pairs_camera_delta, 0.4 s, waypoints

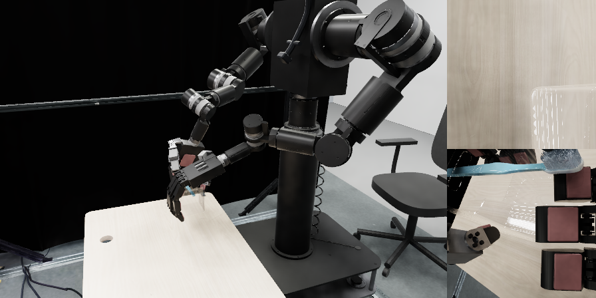R -176 135 1385, -72 57 -40, 37 80 48, 15, tips -22 93 159, -32 118 148, -41 124 111, -38 144 87. L -100 180 1320, -58 28 77, 32 -78 53, 96, tips -36 -92 160, 22 -200 200, 14 -222 174, 5 -238 143. Camera 804, 0 -94 -34

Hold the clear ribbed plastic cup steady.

R: position x=+0 y=+2 z=-2 rotation rx=-0.3 ry=-0.1 rz=+0.1 grip=-1 thumb thumb_x=+0 thumb_y=+0 thumb_z=+0 index index_x=+0 index_y=+0 index_z=+0 ring ring_x=+0 ring_y=+0 ring_z=+0 | L: position x=+0 y=+0 z=+0 rotation rx=-0.1 ry=+0.0 rz=+0.0 grip=-1 thumb thumb_x=-1 thumb_y=+0 thumb_z=+0 index index_x=+0 index_y=+0 index_z=+0 middle middle_x=+1 middle_y=+0 middle_z=+0 ring ring_x=+1 ring_y=+0 ring_z=+0
